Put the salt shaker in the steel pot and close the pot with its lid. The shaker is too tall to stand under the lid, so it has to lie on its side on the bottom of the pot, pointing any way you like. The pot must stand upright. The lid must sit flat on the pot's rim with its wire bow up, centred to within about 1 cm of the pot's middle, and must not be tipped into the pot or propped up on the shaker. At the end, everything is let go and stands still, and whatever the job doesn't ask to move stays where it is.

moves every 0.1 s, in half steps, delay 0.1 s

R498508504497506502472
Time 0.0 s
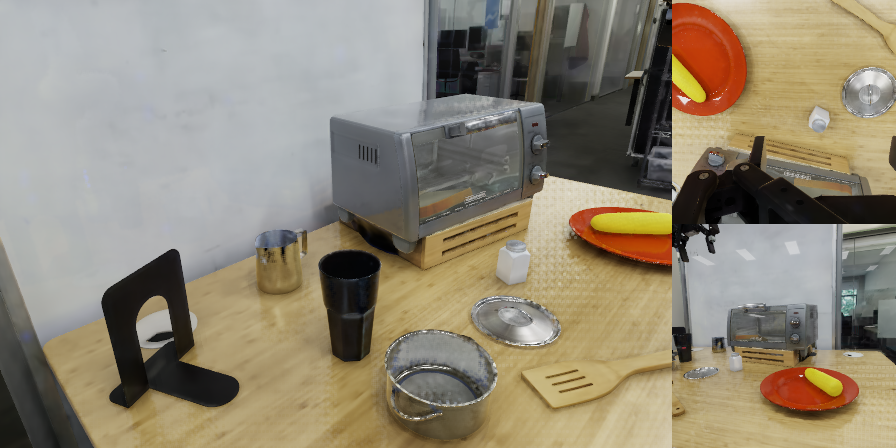C524 R598504386504599515429514431088e662436275

R495518507490514503472
R492532514482524506475
R491542519477534509485
R488548528471540510494
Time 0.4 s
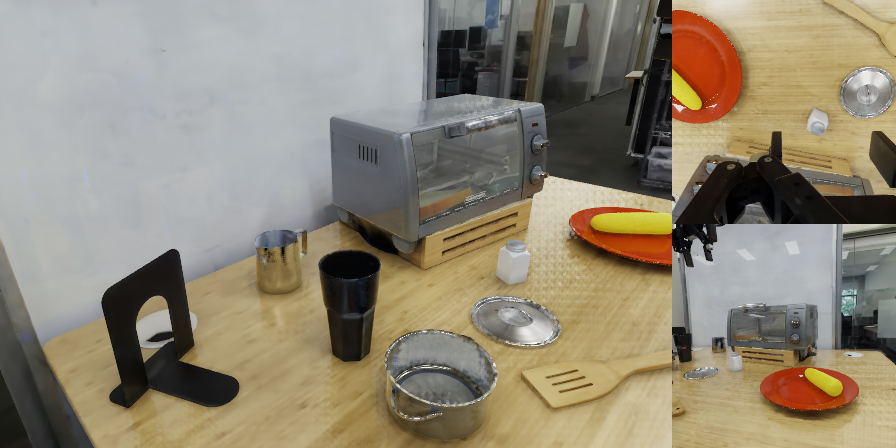C524 R597509386503599510424509436060e660436278

R488550530467544510500
R484550532465546511500
R482550533465548511500
R481550534467548510500
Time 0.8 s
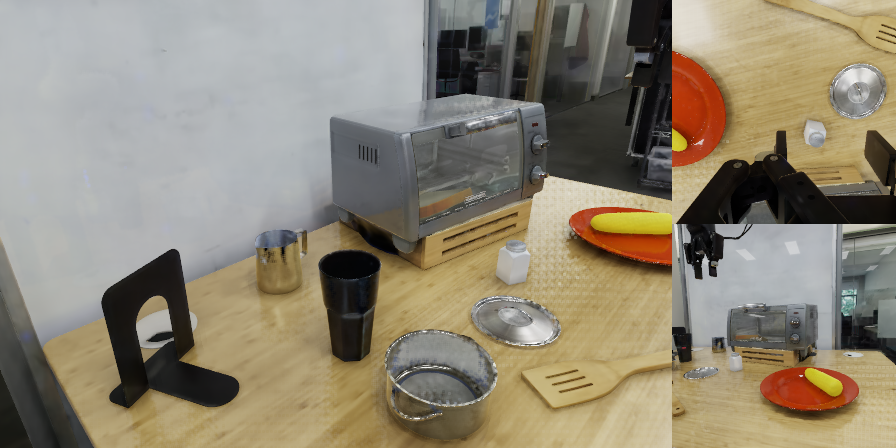C524 R595518389498600494412495453060e654436287

R480550533467548510500
R481548532465548511500
R480548530464548510500
R481546532464548510500
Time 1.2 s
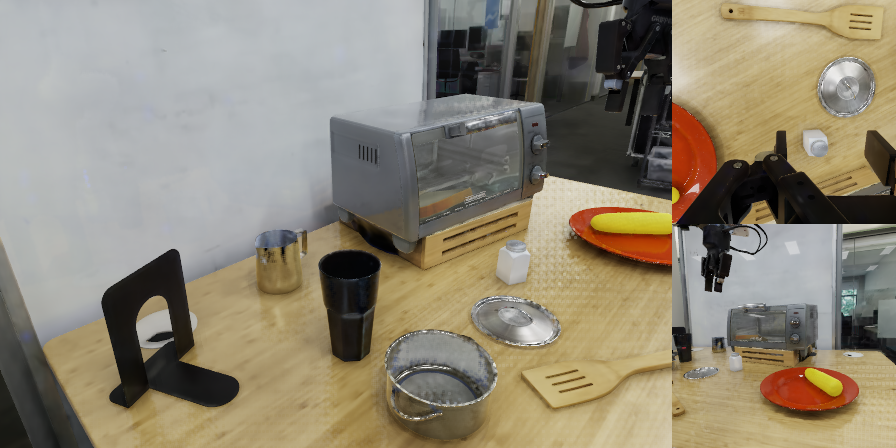C524 R593527393489597480404484477060e649438298

R481546532464548510500
R480546533465548511500
R481546534465548511500
R482546533465548511500
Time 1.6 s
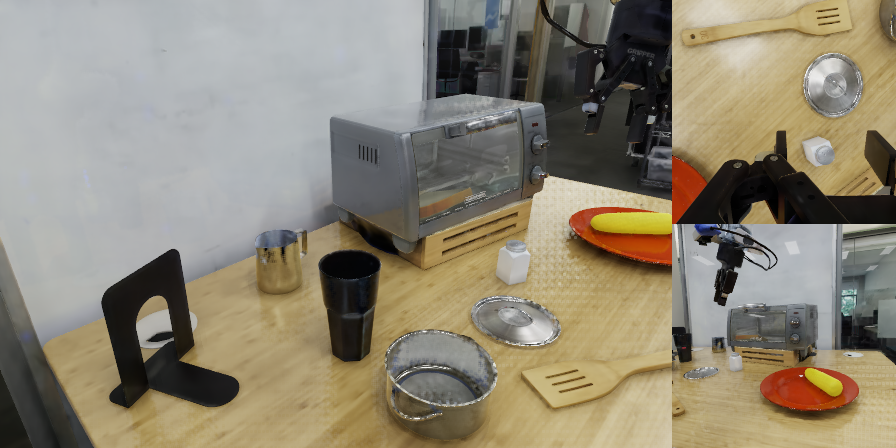C524 R591534396479593470403478499060e645441307

R482546533465548511500
R481546532464548510500
R480546533464546510500
R480546533465546511500
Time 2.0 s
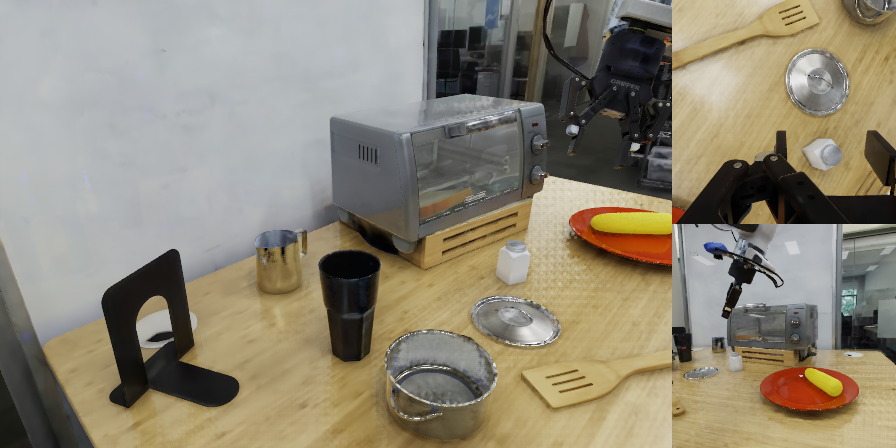C524 R589544401464585461408474529060e641445317

R480546533465546511500
R481546534465546511500
R482544533465546511500
R482544533463546512500
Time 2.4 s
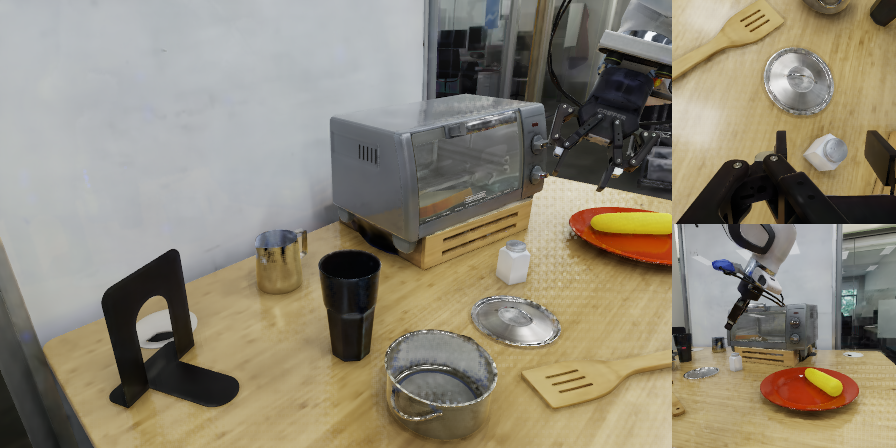C524 R586553405450576458419476553060e640451325

R482544533463548512500
R483544535463548512500
R482544536463546512500
R483544535465546511500
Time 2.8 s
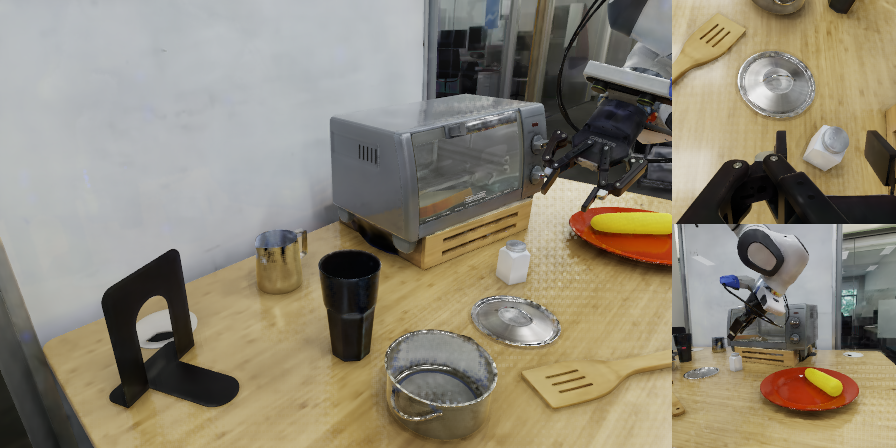C524 R584562409436566460435482574060e639456332

R484540532467542510500
R486528527475534508500
R487522521479528508500
R488516519481526507500
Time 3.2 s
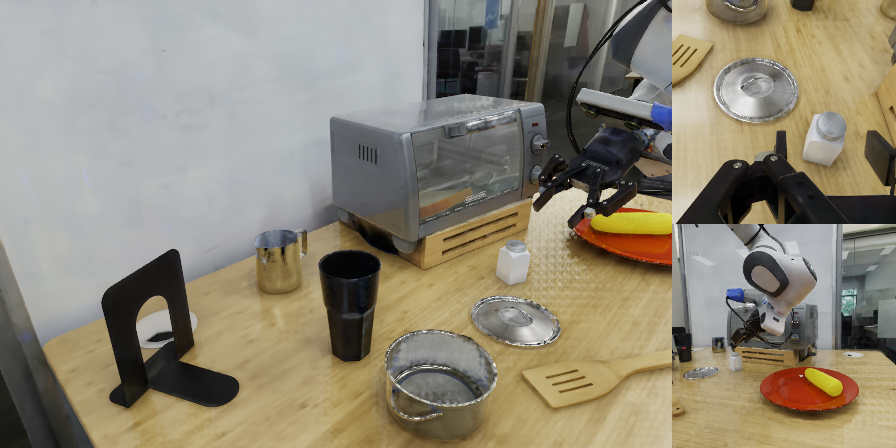C524 R583569411427557464450490586060e639460337

R490514515482524506500
R492514514485522506500
R494510510489518504500
R495510507489518504500
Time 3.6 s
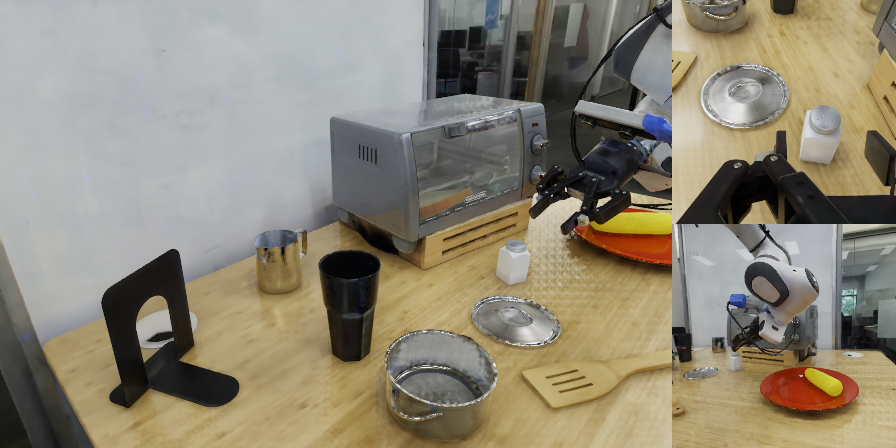C524 R582571413423554466457495590060e639462339

R494510506489518504500
R494510506489518504500
R496508505490516503500
R496504505492512502500
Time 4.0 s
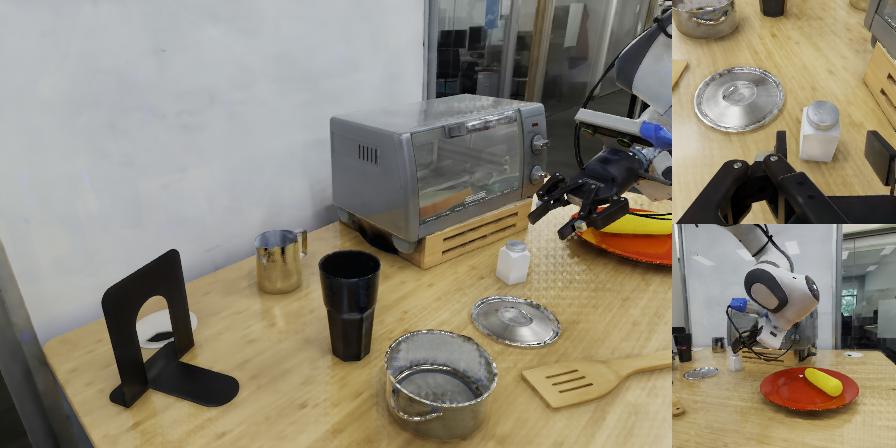C524 R582574413420551469463498593060e640463340

R496498505494510501500
R496494505497508502500
R496494505498508501500
R496494505498508501500
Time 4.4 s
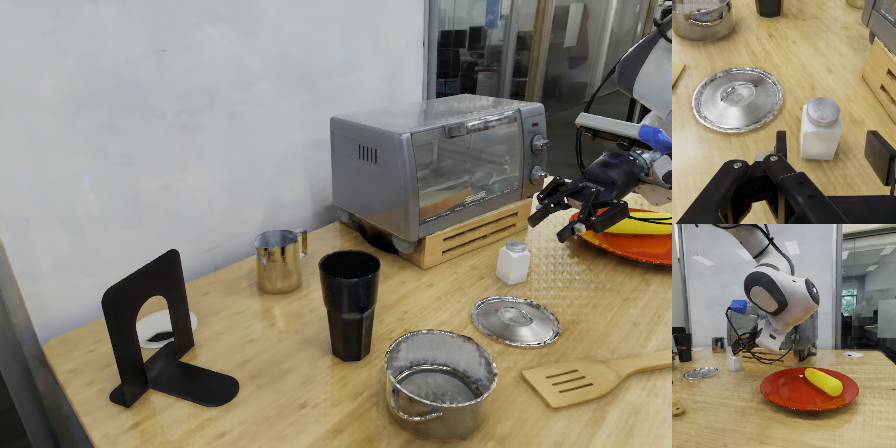C524 R582575413419550470465499594060e640464341

R498494504498506501500
R500492500
R500492500
R501492497
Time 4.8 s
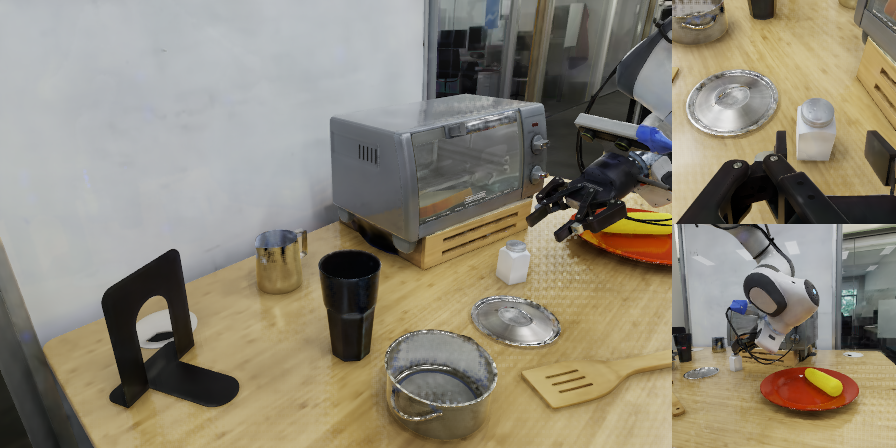C524 R582575414418550471467500594060e640464341

R501494497
R501494497
R499496498
hold
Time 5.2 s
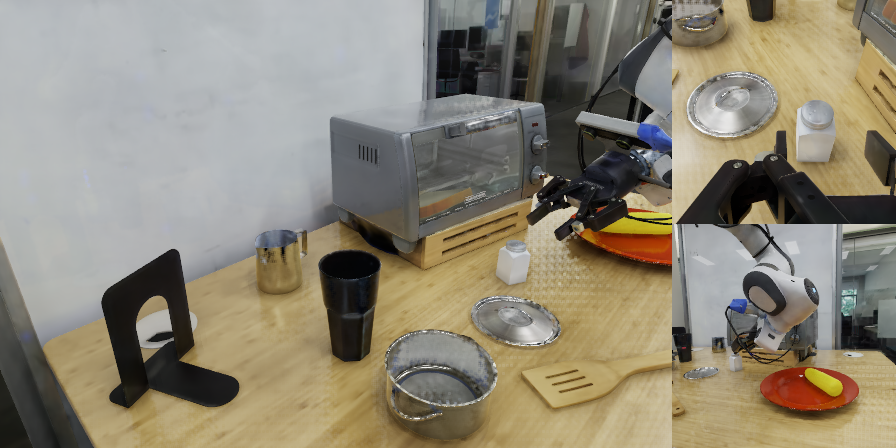C524 R582574414418550472467500595060e640463340

hold
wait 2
R489518497
R477532493
R464546491
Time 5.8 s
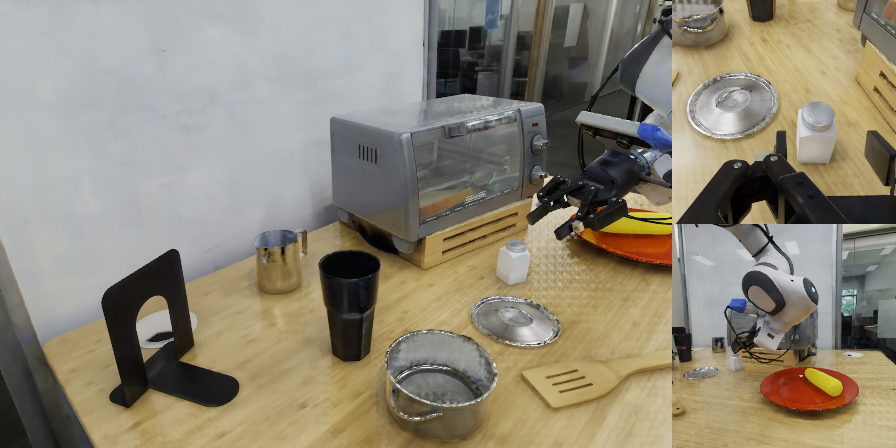C524 R581574413418550472468500595060e640463340

R459554489
R463556492
R469552495
R478542499
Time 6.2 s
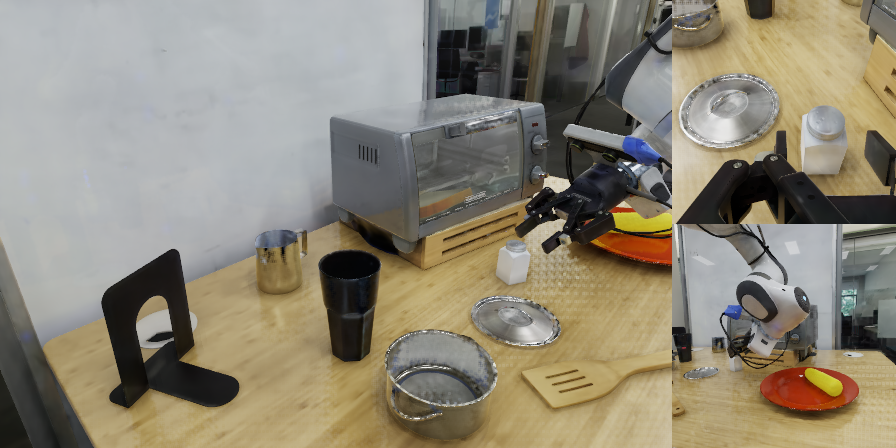C524 R575580410418550472469502595060e638465341

R483536503
R484530505
R485530506
R484530505
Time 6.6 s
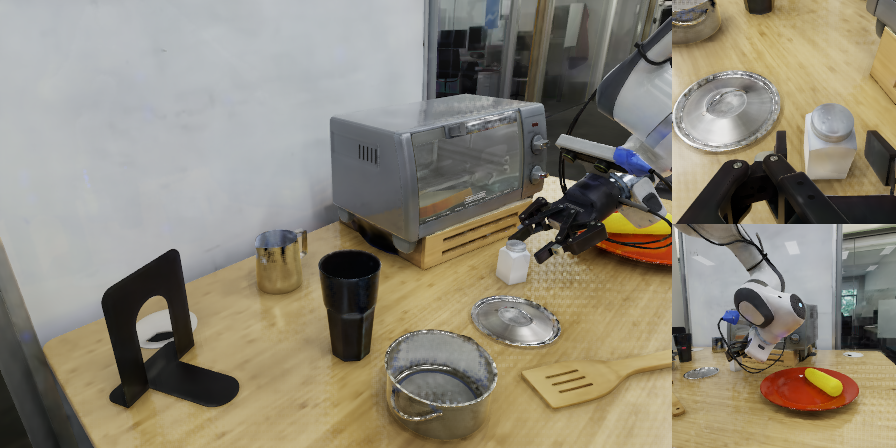C524 R573583410418550472469503595060e637466342

R484530505
R484532505505498501500
R487528505
R490524506504498502500
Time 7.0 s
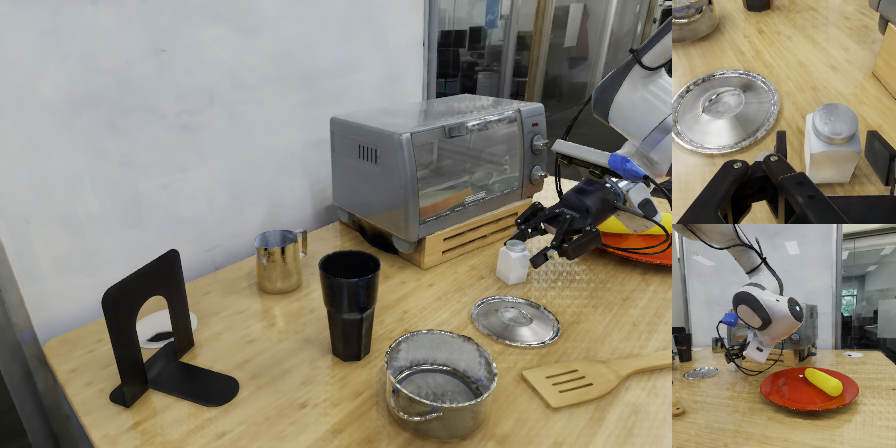C524 R572585409418550472469503595060e636467342

R494518506504496502500
R495516507504496502500
R498516508506496503500
R496516509506496503500
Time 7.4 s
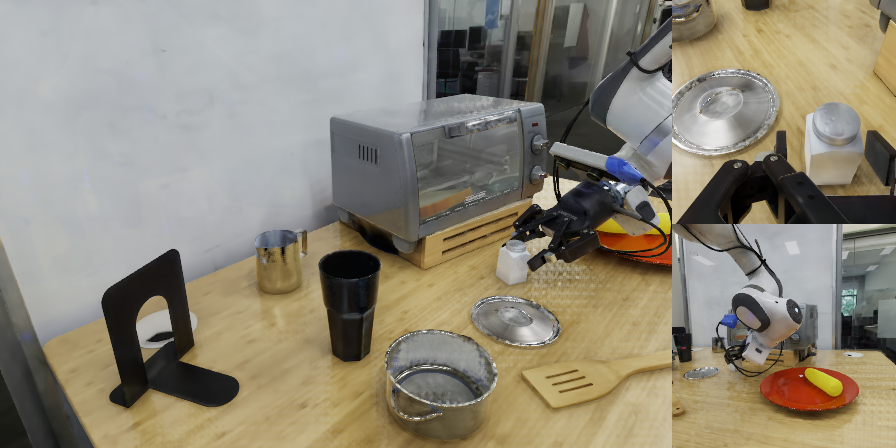C524 R571586409418550472470502595060e636468343

R498514508504496502500
R498512508
R497506506
R498500504
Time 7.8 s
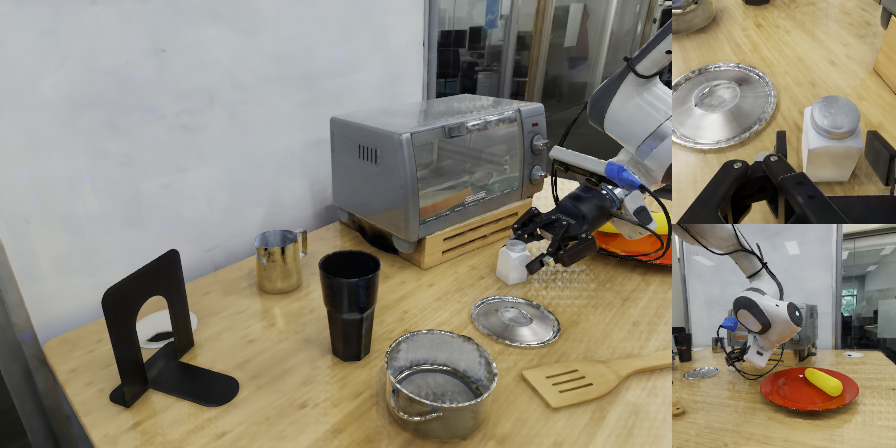C524 R571588410418550472468500595060e636469344

hold
R502494499
R502494496
R504496495
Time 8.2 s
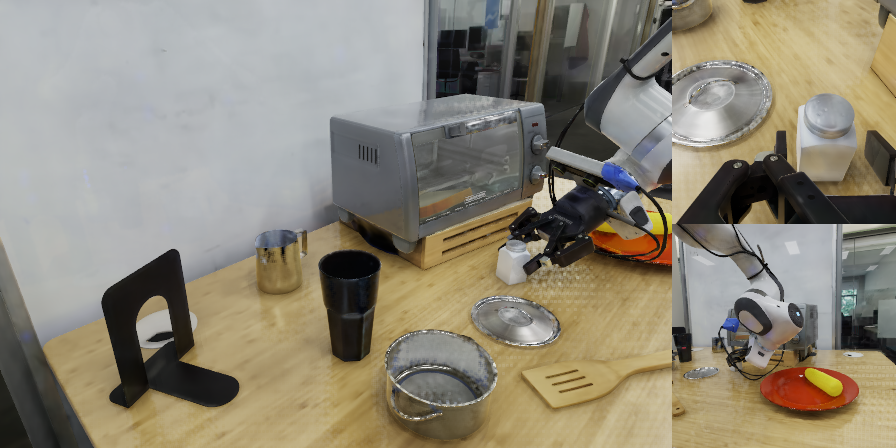C524 R570588411418550472468500595060e635470344

R502496496
R502498496
R501498497
hold
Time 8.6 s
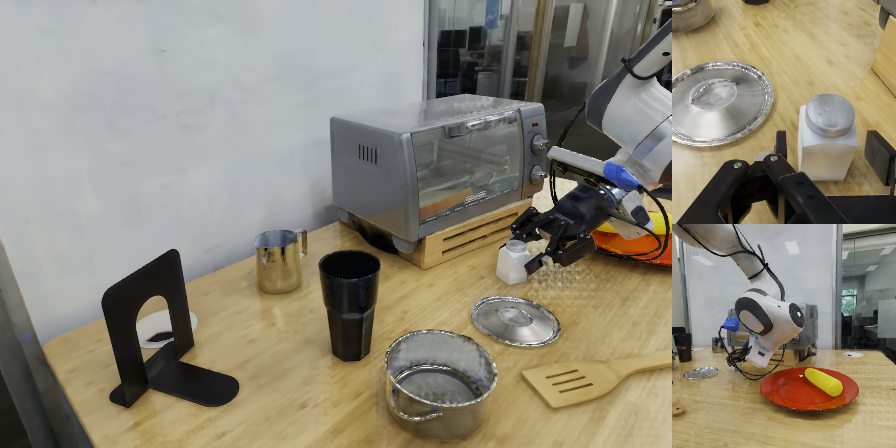C524 R571587410418549472468500595060e635470344

hold
R501498497500500500460
R501498497500500500460
R501498497500500500460
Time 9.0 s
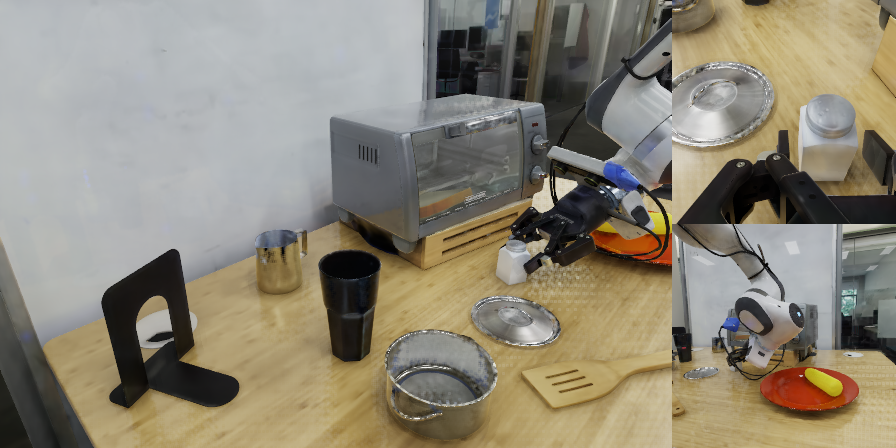C524 R571587410418549472468500595047e635470344

R501498497500500500460
R501498497500500500462
R501498497500500500464
R501482497507496496464
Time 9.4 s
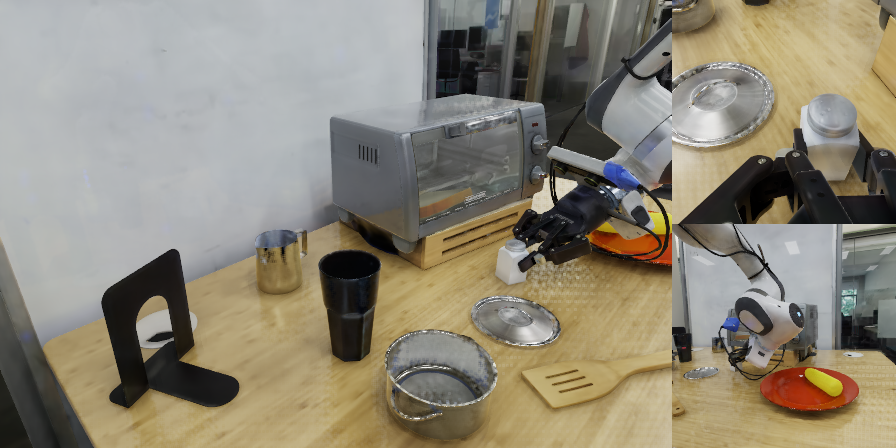C524 R571587410418549472468500595036e635469344

R501464497512490493464
R499438494521482488490
R501420490528474484490
R493420476536468482490
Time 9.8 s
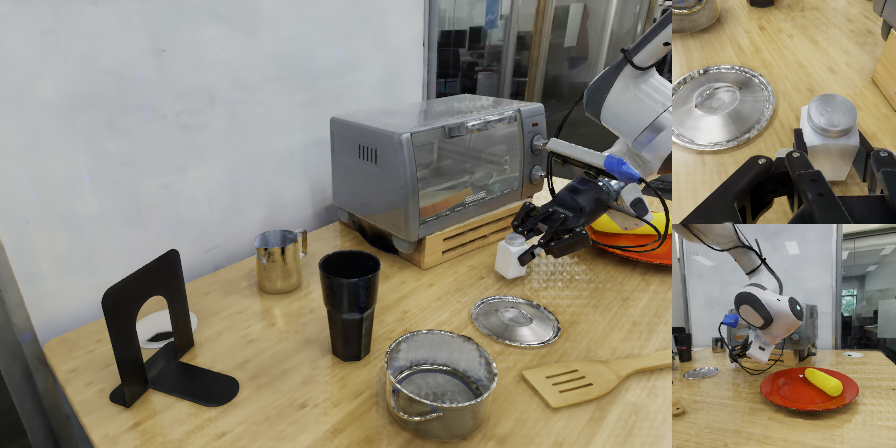C524 R570582410421553469461495592036e634466341

R486430464541466479490
R478456446542466478490
R470478429544464476490
R467492420544464476490
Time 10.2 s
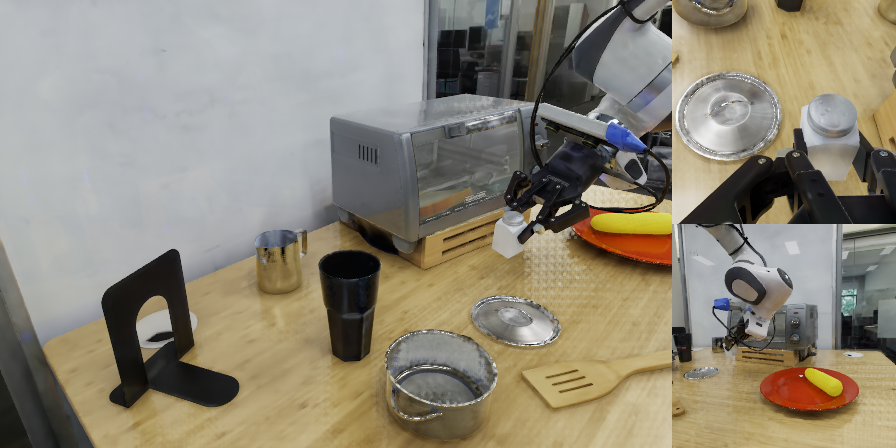C524 R566573406430564468447484583036e633459333

R466498418544464476490
R467498420544464476490
R466494422545464478490
R465492423546462480490
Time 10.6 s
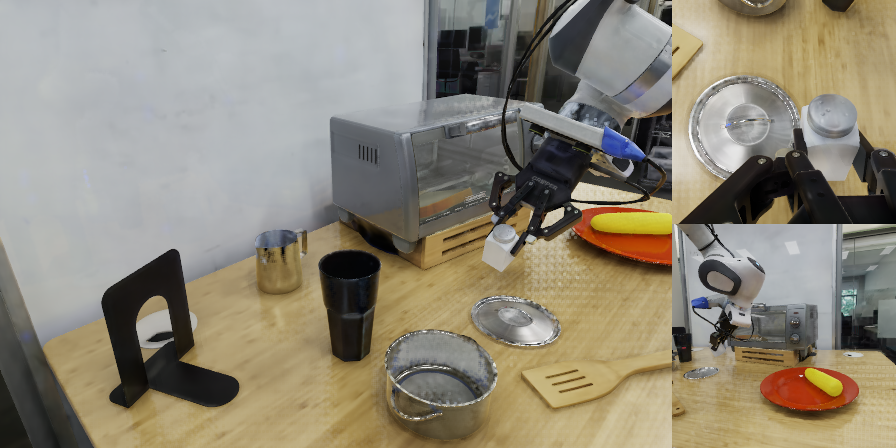C524 R557573393445578470429476566036e630451322

R465490423546462480490
R464488426546462480490
R465486428546462480490
R463486429544464481490
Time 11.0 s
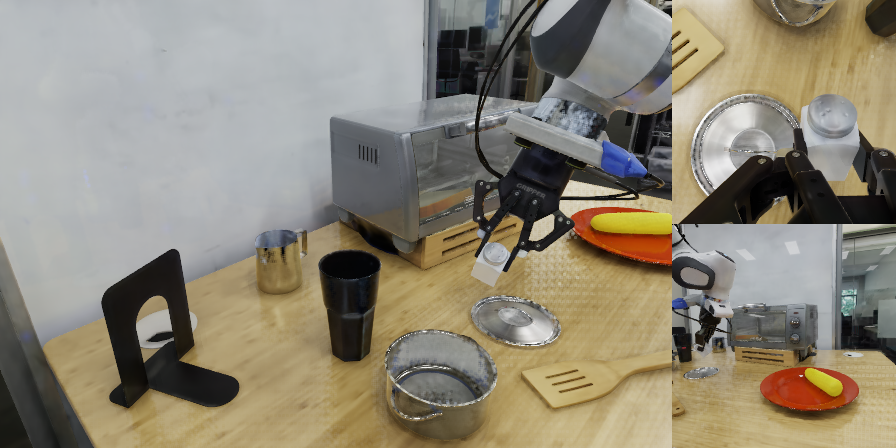C524 R550573381459588478415472544036e628447312

R460484431544466481490
R458484432545466483490
R456482433545466483490
R453482432544466484490
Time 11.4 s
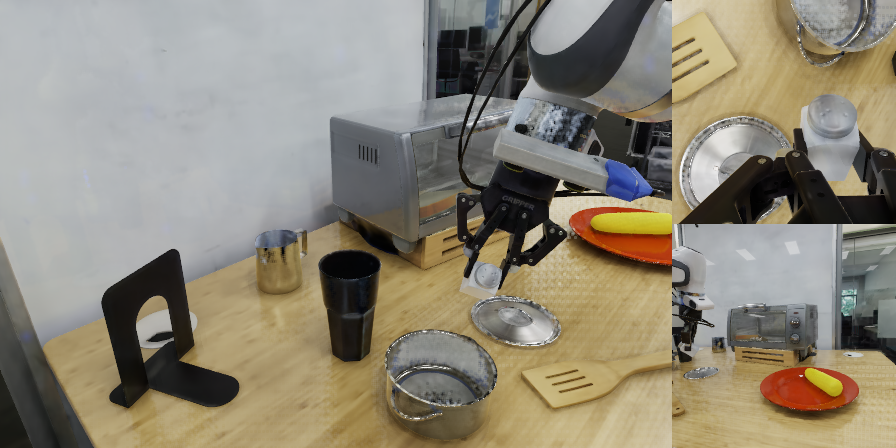C524 R544573371470595488407474524036e628444305

R452480433544466484490
R449480433543466486490
R446478435544466488490
R448480438541468490490
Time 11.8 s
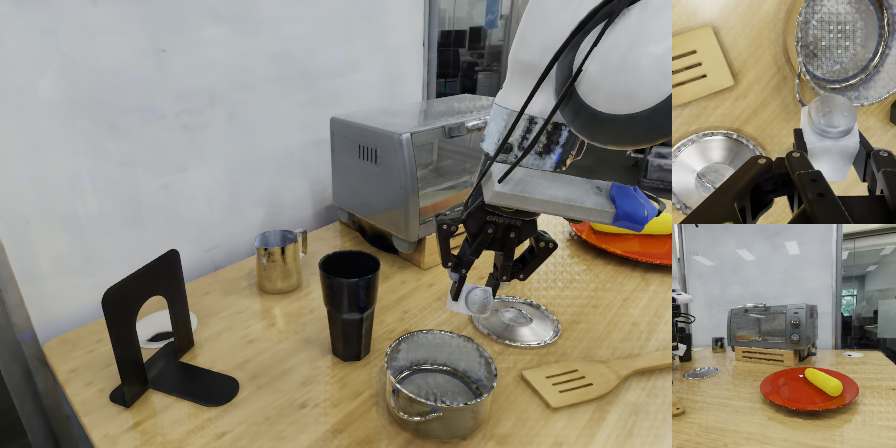C524 R538573360482598503402482501036e627443300

R452480445537472492490
R459480457531476493490
R463482468527480496490
R468484477524482498490
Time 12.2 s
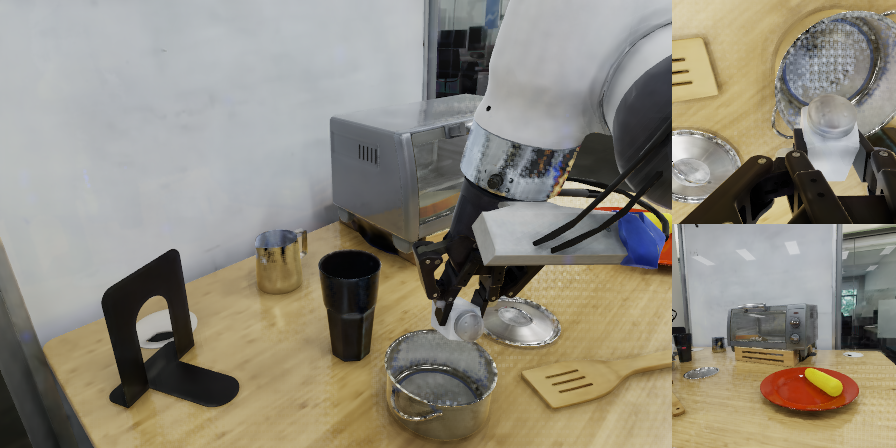C524 R531572349488598518402492482036e626443296

R472486484520484498490
R476488486518486499490
R477490488515488498490
R479496492515490498490
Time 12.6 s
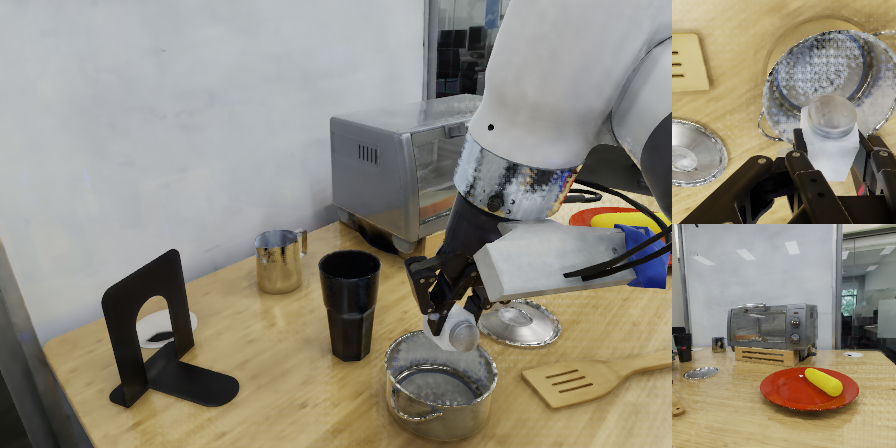C524 R529572346489596525403496474036e625443294

R479500492514490496490
R480506493514488496490
R479506496512490497490
R480502498509494499490
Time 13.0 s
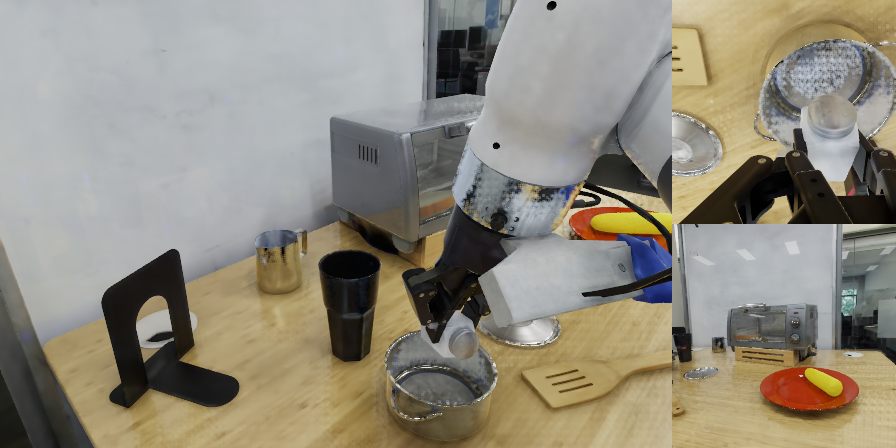C524 R528572345490595529405499470036e625443294

R480498502505496501490
R480494505
R480494505
R480494505
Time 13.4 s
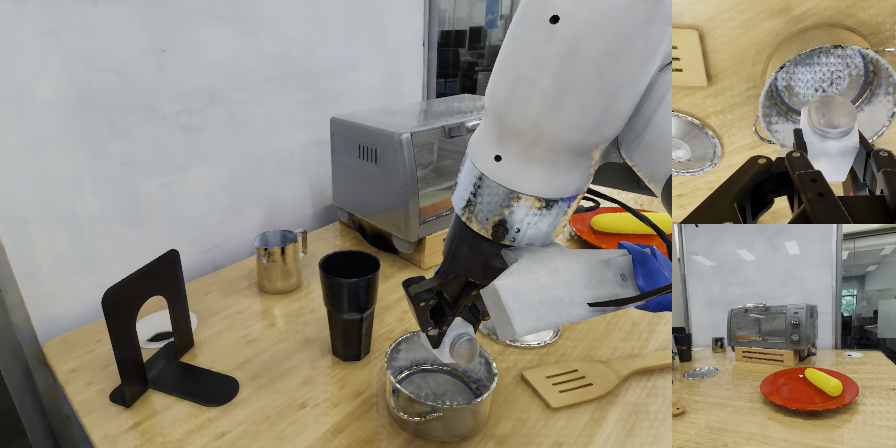C524 R528573344490595530405500469036e624443294

R480494502
R484498500
R488500500
R494502501
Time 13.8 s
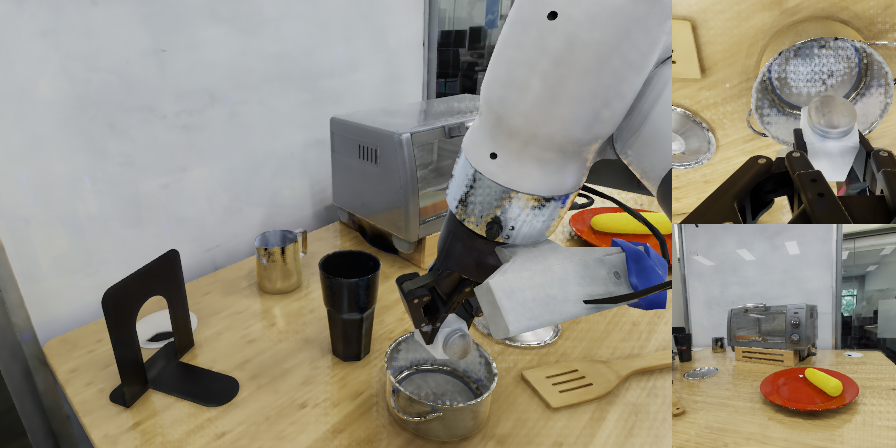C524 R526572345489594532405500468036e623443294

hold
hold
hold
hold
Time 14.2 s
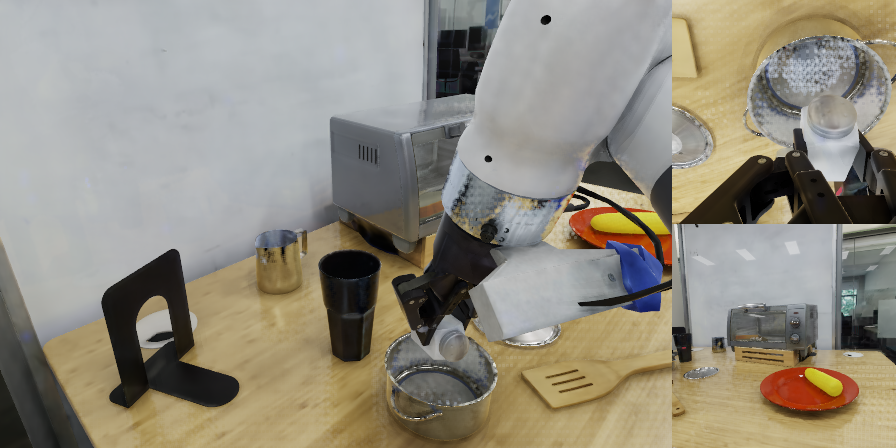C524 R526572345489594532405500468036e622444294

hold
R502512499
R502524499
R502544499
R503558501
R503550501
R503548501
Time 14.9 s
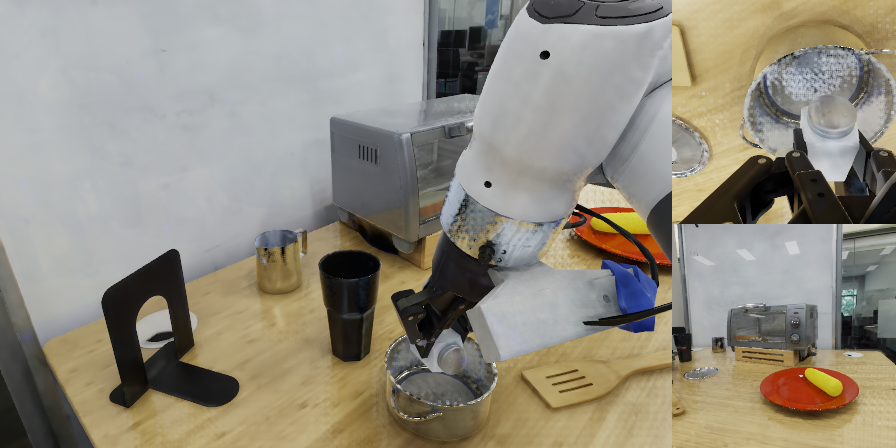C524 R526579345489594532405500468036e619445295

R501540502
R501534502
R498528501
R498520501
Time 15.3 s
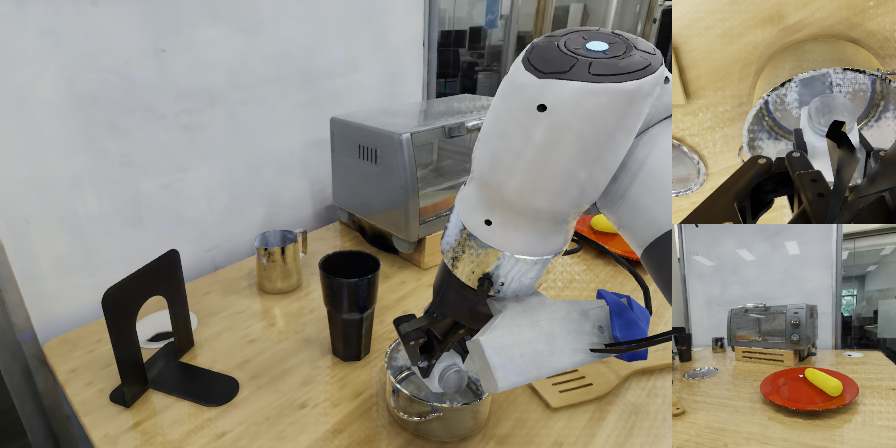C524 R527584345489594532405500468036e616448296

R496518500
R496516500
R496518500
R497520502
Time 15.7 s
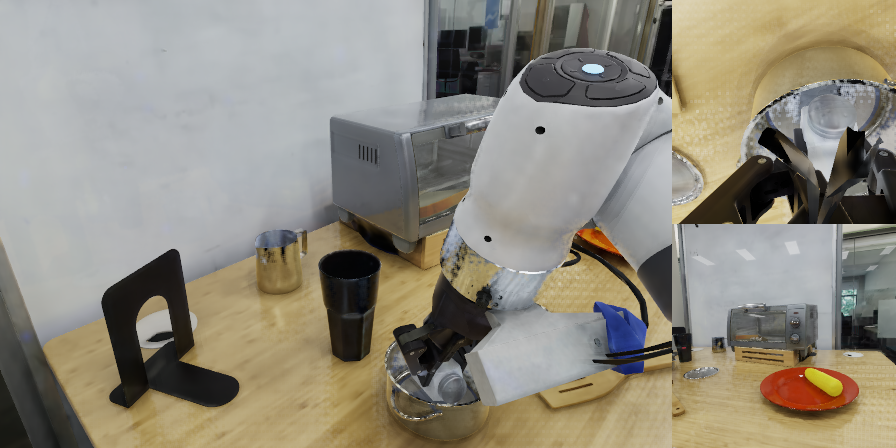C524 R527587345489594532405500468036e614449297

R497516502
R497510502
R496506500
R497502499
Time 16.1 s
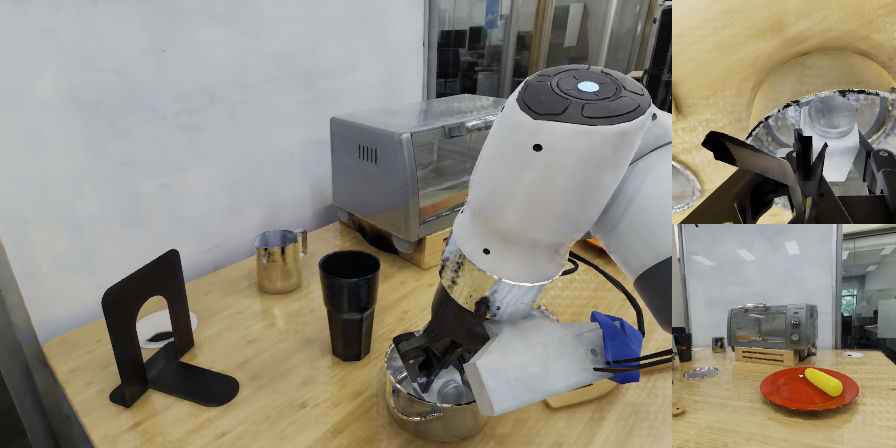C524 R526589345489594532405500468036e613450297

hold
hold
hold
R500500500500500500514
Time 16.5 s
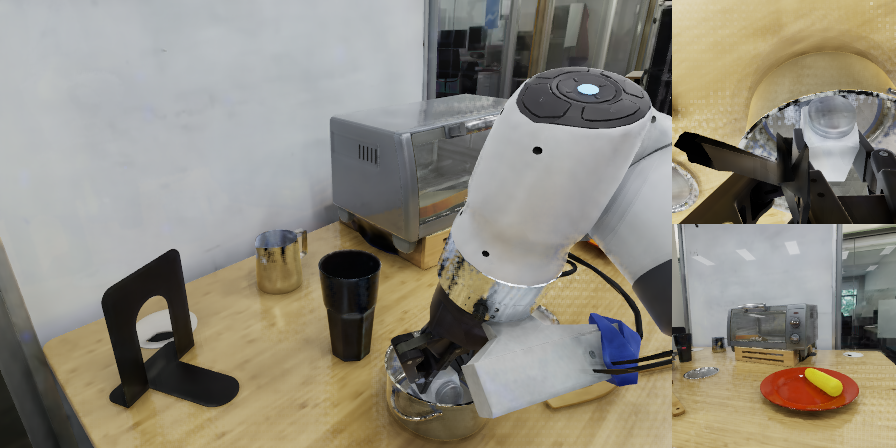C524 R526589345489594532405500468036e612450297

R500500500500500500514
R502498499500500500514
R502498499500500500508
R502478499
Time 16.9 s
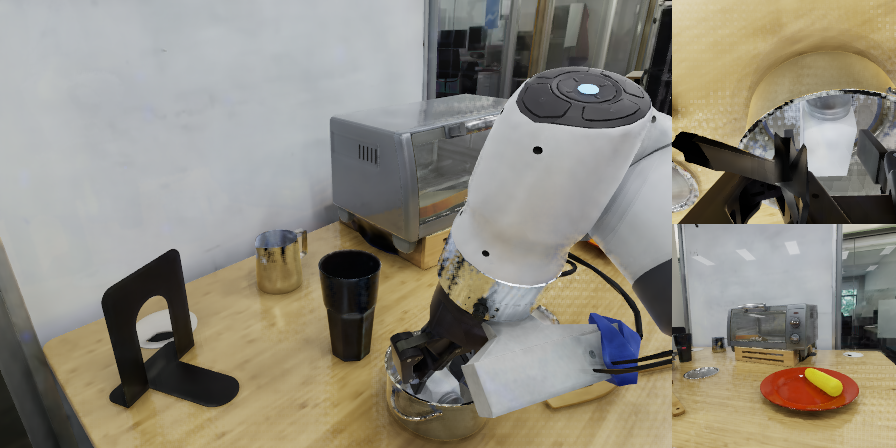C524 R526589345489594532405500468050e613450297

R503458501499496498500
R511426507495490496500
R524400514493484492500
R549406532488476488500
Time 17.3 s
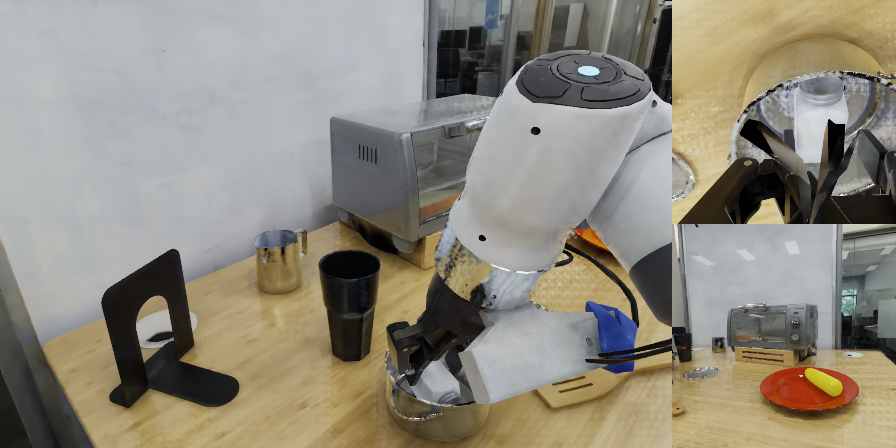C524 R524583347487594531406499465050e616448297

R572424544487472486500
R584452544486470485500
R591476544485468486500
R591490542484468484500
